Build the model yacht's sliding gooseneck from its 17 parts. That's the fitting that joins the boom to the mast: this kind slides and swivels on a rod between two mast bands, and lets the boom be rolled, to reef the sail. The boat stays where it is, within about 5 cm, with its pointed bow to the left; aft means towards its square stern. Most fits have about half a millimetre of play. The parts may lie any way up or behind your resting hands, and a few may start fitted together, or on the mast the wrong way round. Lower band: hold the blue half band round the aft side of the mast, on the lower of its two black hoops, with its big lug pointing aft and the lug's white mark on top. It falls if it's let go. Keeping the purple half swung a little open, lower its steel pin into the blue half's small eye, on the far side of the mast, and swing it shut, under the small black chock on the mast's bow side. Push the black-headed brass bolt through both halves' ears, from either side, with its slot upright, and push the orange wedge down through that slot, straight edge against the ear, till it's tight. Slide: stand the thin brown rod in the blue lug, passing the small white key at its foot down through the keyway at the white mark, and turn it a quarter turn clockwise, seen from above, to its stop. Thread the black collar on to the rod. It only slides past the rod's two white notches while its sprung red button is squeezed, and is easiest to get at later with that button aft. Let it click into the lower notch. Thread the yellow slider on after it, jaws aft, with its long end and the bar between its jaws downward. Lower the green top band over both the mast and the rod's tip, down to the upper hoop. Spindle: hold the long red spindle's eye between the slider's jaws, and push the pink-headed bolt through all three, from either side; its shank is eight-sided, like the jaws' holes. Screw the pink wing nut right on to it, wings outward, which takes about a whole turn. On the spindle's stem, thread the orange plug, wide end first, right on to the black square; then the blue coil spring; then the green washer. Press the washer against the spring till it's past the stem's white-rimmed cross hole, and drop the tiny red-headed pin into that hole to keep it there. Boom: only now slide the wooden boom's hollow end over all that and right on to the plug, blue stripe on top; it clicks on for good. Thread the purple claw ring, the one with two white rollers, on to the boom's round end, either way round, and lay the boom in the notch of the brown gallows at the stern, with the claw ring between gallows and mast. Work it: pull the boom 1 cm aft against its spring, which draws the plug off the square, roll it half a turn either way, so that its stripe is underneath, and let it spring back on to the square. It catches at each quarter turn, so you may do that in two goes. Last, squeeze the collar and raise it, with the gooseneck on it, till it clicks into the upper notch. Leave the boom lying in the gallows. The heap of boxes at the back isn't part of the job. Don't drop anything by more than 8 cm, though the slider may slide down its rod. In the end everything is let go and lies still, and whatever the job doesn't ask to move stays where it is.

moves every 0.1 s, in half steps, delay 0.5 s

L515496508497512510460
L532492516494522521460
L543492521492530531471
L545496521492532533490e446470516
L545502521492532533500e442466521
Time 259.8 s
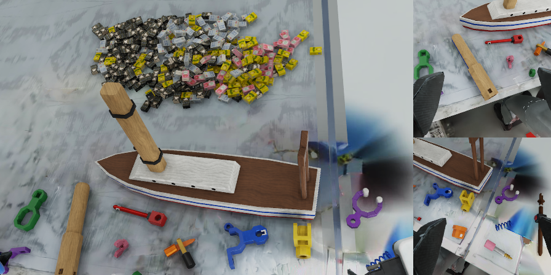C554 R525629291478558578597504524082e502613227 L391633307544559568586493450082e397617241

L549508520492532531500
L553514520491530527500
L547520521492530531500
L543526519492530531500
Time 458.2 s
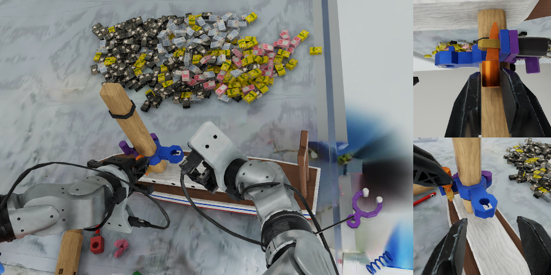C554 R460649347426533559563500578043e501611279 L441649347517564575403496525015e392602296

L498528482490504503490
L498528482488504503490
L498528482490504503490
L498528482490504503490
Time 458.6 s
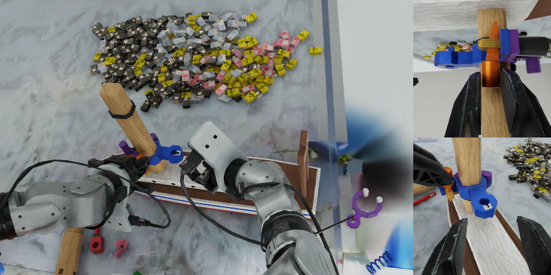C554 R460649347426533559563500578043e501611279 L441649347516564575403495525015e393601296

L499518488490504503490
L501510494490504503490
L502502498490502503490
L502496504492502503490
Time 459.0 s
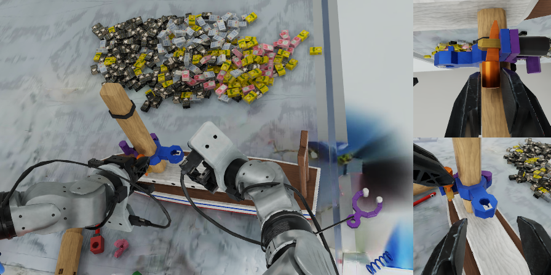C554 R460649347426533559563500578043e501611279 L441649347516564575403495525015e393601297

L502498502494502503490
hold
hold
hold
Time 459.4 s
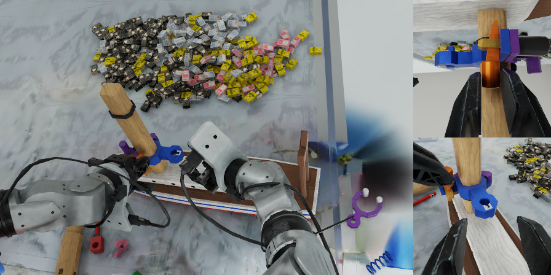C554 R460649347426533559563500578043e501611279 L441649347516565574404495526015e393600297

hold
hold
hold
hold
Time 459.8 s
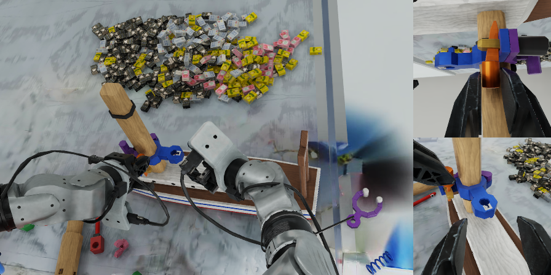C554 R460649347426533559563500578043e501611279 L441649347516568572404494527014e393599298

L501496506500500500514
L501492508500500500513
L501490510500500498510
L504480516504498496500
L504480518505498495500
L502478520507496495500
L502478520507496495500
L502478520507496495500
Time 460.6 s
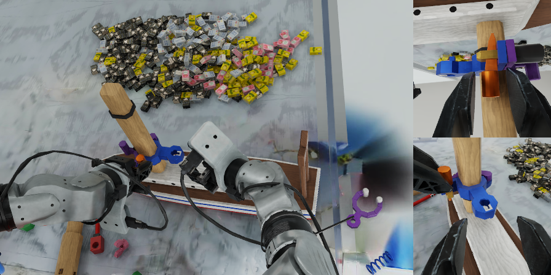C554 R460649347426533559563500578043e501611279 L441651346515570569404493528025e393599298

L502480520507496495500
L502480520507496495500
L502478520507496495500
L504478518507498495500
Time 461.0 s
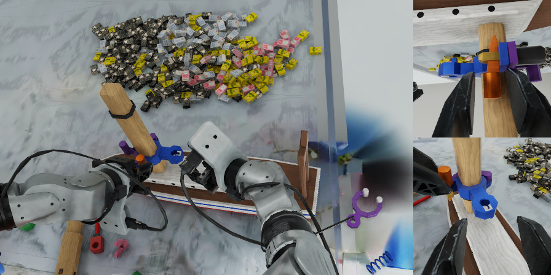C554 R460649347426533559563500578043e501611279 L441651346515571568404493529026e393599298

L504478518507498495500
L504480518507498495500
L504478518507496495500
L504478518507496495500
L504478518507496495500
L506480517507498495500
L506478517507498495500
L506480517507498495500
L506480517507498495500
L506478517507498495500
L506480517507498495500
L506480517507498495500
L506480517507498495500
L504480518507496495500
L504480518507496495500
L504482516505498495500
L504484514506498497500
L504484514
L502486514506498497500
L501486512
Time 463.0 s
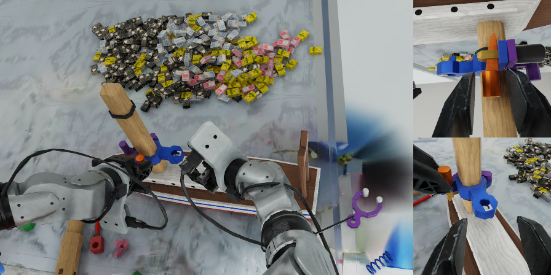C554 R460649347426533559563500578043e501611279 L441651346515571569404493528026e393599298

L501486512
L501486512
L501480510498494498500
L503472510490490499500
L503478506490492499500
L504488502494496499500
L502492502
L503492506
L505490505
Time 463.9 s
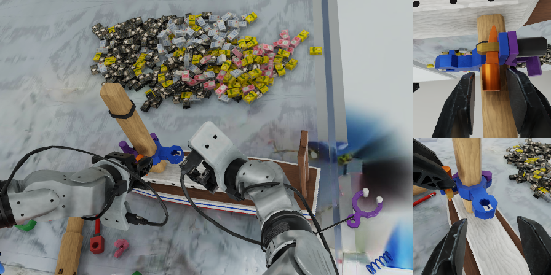C554 R460649347426533559563500578043e501611279 L441649347515571569404494527026e394598299

L503490506
L505490505
L503490508
L503490508
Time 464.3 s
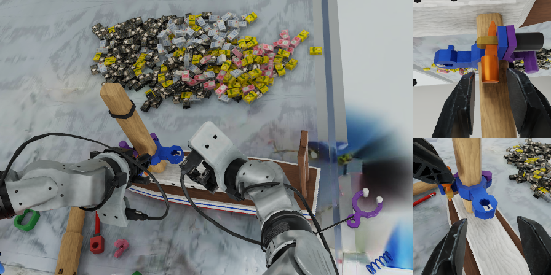C554 R460649347426533559563500578043e501611279 L441648347512574566403494525026e394597300

L505490505
L503490506
L505490505
L505490507
L503490506
L503490506
L503490506
L503490506
L503492506
L503492506
L502494504
L502496504
L502496504
L502496504
L502496504
L500496504
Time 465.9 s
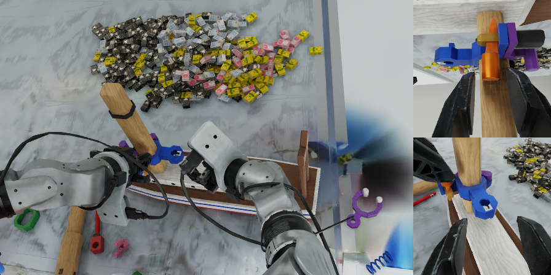C554 R460649347426533559563500578043e501611279 L441647347513574566403495525026e394597300

L502500502
L500504498
L500508496
L499508494
L500506496
L500504498
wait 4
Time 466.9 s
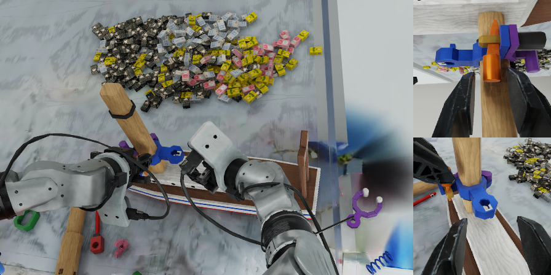C554 R460649347426533559563500578043e501611279 L441648347513574566403496524026e394597300

L500502498500500500474
L500502500500500500474
L502500500500500500486
L500500500500500500486
L500500500500500500486
hold
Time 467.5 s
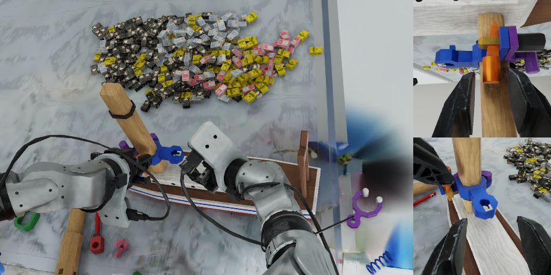C554 R460649347426533559563500578043e501611279 L441648347513573567403495524020e394598300

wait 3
L500506496
L497510492
L497514490
L497514488
L497516488
L496518486
L494522485
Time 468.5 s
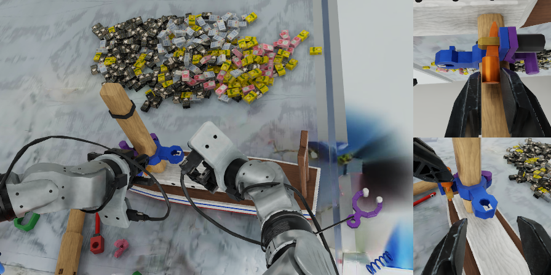C554 R460649347426533559563500578043e501611279 L441648347513573567403495523015e394598300

L494524483
L494522483494502503490
L494522483494502503490
L494522483492502503490
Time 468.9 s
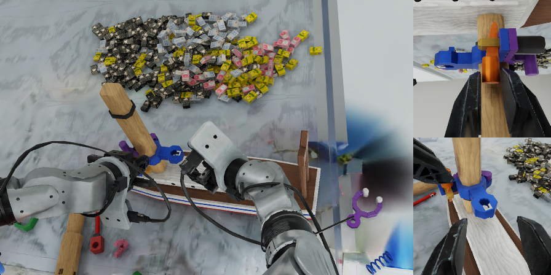C554 R460649347426533559563500578043e501611279 L441649347513572569403496523015e394599299

L494522483493502505490
L494522483493502505490
L494520485493502505490
L494520485493502505490
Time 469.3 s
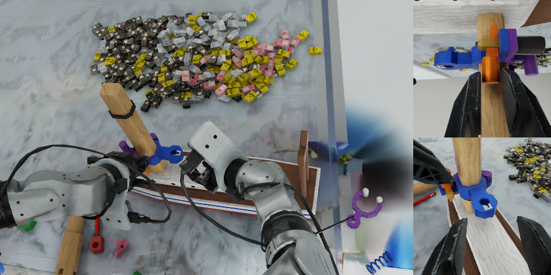C554 R460649347426533559563500578043e501611279 L441649347513570570403496522015e394599299

L494522485493502505490
L494524483493502505490
L493526479493502505490
L493530477493502505490
L493532475493504505490
L491534475491504505490
L491536473491504505490
L491534473489502505490
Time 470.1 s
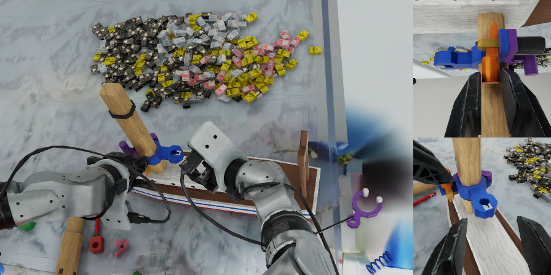C554 R460649347426533559563500578043e501611279 L441649347514570570403497522015e393599298

L491534473489502507490
L491534473489502507490
L491534475489502507490
L491534475489504507490
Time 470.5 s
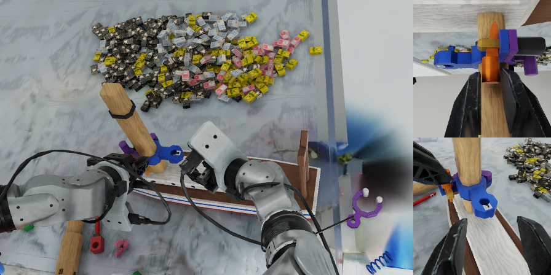C554 R460649347426533559563500578043e501611279 L441649347514569571403497522015e393600298

L491534473487504508490
L493534473487504508490
L493534473487504508490
L493526479487504508490
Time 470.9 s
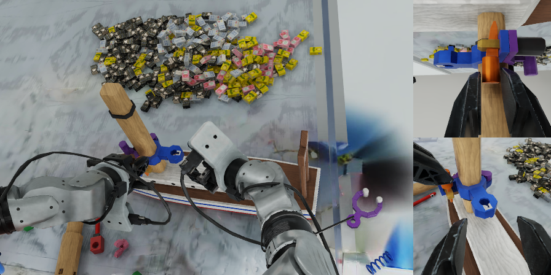C554 R460649347426533559563500578043e501611279 L441649347514568572402498522015e393600298

L494518485487504508490
L495514489487502506490
L495508495489502505490
L495508493491500505490
L495508493493500505490
L495510493494500503490
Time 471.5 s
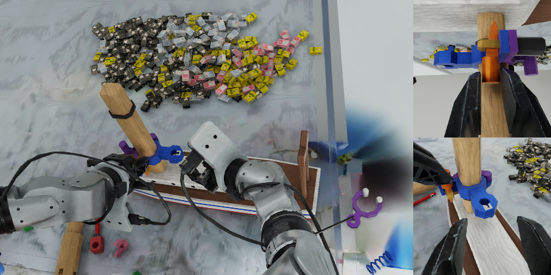C554 R460649347426533559563500578043e501611279 L441649347514568572403497523015e393600298

L495510491
L495510493
L495510493
L495510493
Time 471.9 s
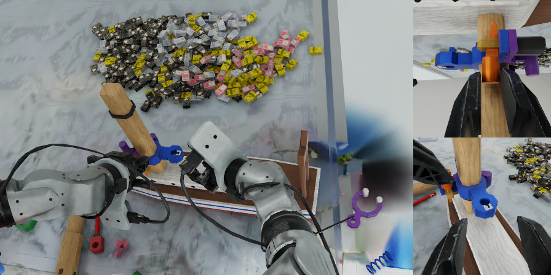C554 R460649347426533559563500578043e501611279 L441649347514571569403496524015e393599299

L495510493
L495510493
L495510493
L495510493
L495510493
L495508493
L497508492
L497508492
L497508492
L497508492
L497508492
L497508492
L498504496496500502514
L498500500498500502512
L500500500498500500510
L503488512506498497500
L503488512506498497500
L504486514506498497500
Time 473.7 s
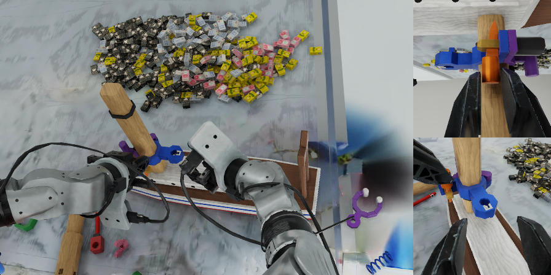C554 R460649347426533559563500578043e501611279 L441649347514572568403496524015e393598299

L503488512506498497500
L503488512506498497500
L506486513505498495500
L505486511505500495500
L505486511505500495500
L503486512506498497500
L503486512506498497500
L504486514506498497500
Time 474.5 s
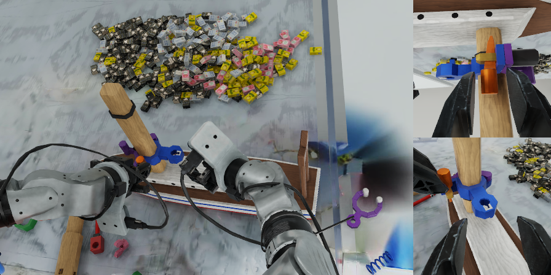C554 R460649347426533559563500578043e501611279 L440651345512575565403494525025e393599299

L505486511505500495500
L505486511505500495500
L506486513505498495500
L506486513506498497500
L506486513506498497500
